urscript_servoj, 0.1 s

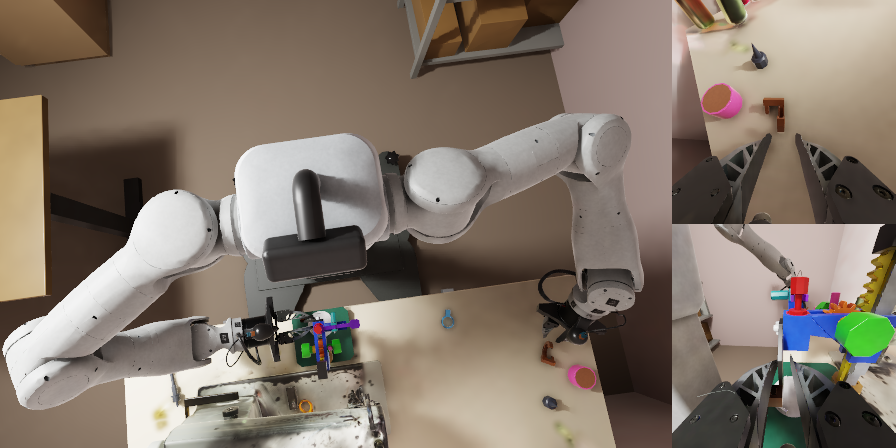R joints -2 -35 -70 -108 37 -49 2, 192 -52 82, -1 97 -23, 100 2 3, 20. L joints -25 18 54 -85 -40 11 -32, 320 545 35, 53 -11 -84, -46 -87 -18, 36. Camera 113 18 1047, -16 2 -99, 14 99 0
servoj([-0.0377, -0.6060, -1.2157, -1.8888, 0.6431, -0.8638, 0.0411]) # right
rq_move(192) # right
servoj([-0.4437, 0.3212, 0.9504, -1.4888, -0.7055, 0.1997, -0.5597]) # left
rq_move(144) # left

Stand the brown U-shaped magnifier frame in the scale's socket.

servoj([-0.0476, -0.5655, -1.1940, -1.8882, 0.6481, -0.8604, 0.0829]) # right
servoj([-0.4906, 0.2567, 1.0598, -1.4530, -0.7622, 0.1697, -0.5101]) # left
rq_move(142) # left
